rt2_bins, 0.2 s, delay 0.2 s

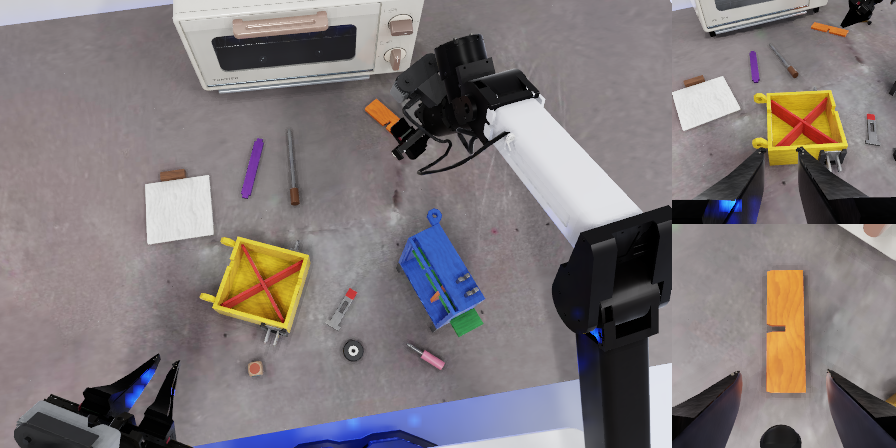R 568 -170 42, 41 29 -87, 58 -81 0, 53. L 219 194 189, 79 -39 -48, -44 -90 0, 20. Camera 153 10 764, 34 -4 -94, -14 -99 0

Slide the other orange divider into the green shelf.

0 129 129 124 128 128 128 103 128 128 128 128 128 128 195
